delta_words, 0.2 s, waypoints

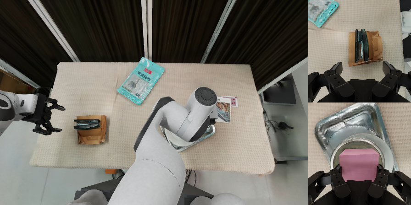R 169 788 202, 3 100 0, 5 0 -100, 61. L -395 693 193, 42 91 1, 4 -1 -100, 85. Camera 877, 1 93 37, 100 -1 0

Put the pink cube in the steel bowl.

R left 4 down 15 away 4 tipleft 1 close 40 L near 1 tipaway 0 close 1
